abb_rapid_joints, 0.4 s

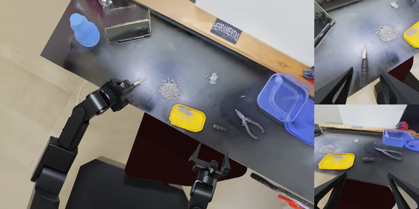R joints 5 6 -1 -105 -5 0 33, 438 -236 60, 93 0 -38, 0 -100 1, 99. L joints 28 -14 -13 77 26 -28 -63, 549 141 48, 51 -41 -76, -62 -79 1, 60. Camera 454 -13 1474, 6 2 -100, 32 -95 0
T_ROB_R: MoveAbsJ [4.7,5.8,-0.5,-105.5,-5.5,-0.4,32.9], vmax, fine, tool0;
T_ROB_R: g_MoveTo 98.9;
T_ROB_L: MoveAbsJ [27.9,-14.2,-12.6,76.6,25.5,-27.7,-63.1], vmax, fine, tool0;
T_ROB_L: g_MoveTo 60.4;

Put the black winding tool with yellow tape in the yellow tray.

T_ROB_L: MoveAbsJ [28.1,-14.2,-13.6,73.0,23.6,-28.8,-59.3], vmax, fine, tool0;
T_ROB_L: g_MoveTo 60.1;
